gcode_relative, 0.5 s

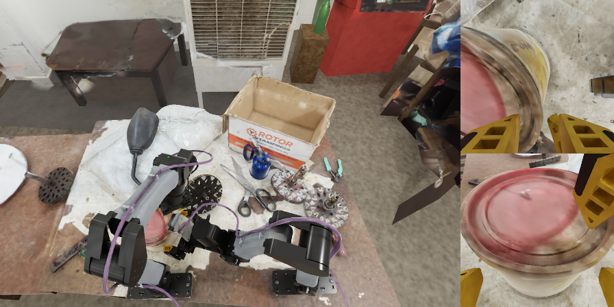R 151 191 95, 32 86 -39, 94 -35 0, 93. L 215 196 122, -10 21 -97, 44 -87 -23, 29. Camera -83 20 899, 56 -2 -83, -2 -100 1

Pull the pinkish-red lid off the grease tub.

T1 G91 G1 X-0.3 Y-0.1 Z-0.5 A0.0 B0.0 C0.0 S93.0
T2 G91 G1 X-0.3 Y-0.1 Z0.5 A0.2 B-0.2 C-0.2 S29.1
